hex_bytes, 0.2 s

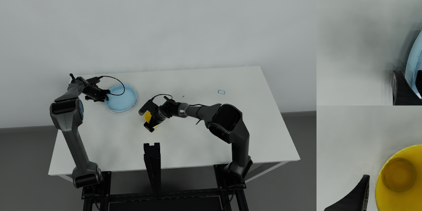R -38 891 453, -30 92 23, 60 0 80, 90. L -316 921 608, 29 93 24, 95 -31 8, 21. Camera 940, -1 85 52, 100 1 0

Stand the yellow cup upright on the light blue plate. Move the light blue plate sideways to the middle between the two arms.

8047FE7FA8008008003A68017FE7E47E87EC7D4ECC
